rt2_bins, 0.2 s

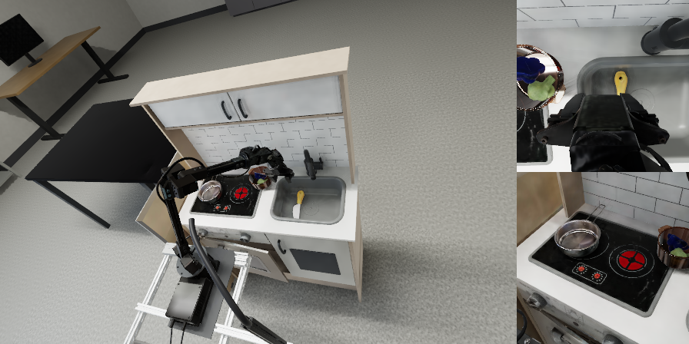R 321 -216 67, 20 -1 -98, -6 -100 0, 44. Camera -218 -495 766, 58 38 -72, 22 -92 -32

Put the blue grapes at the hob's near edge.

0 136 150 129 128 130 147 46
